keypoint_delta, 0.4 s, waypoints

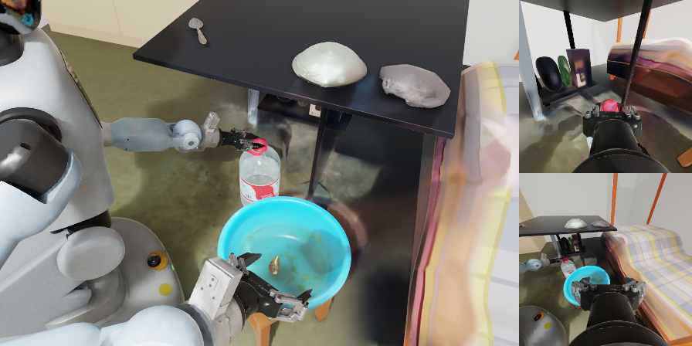R 51 599 341, 52 56 65, 78 -2 -62, 104. L 11 993 1109, 83 42 36, 40 0 -92, 48. Camera 1339, 1 72 69, 100 -1 0

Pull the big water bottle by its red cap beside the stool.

R503506508494501499497500504 L496493498483502540518502459
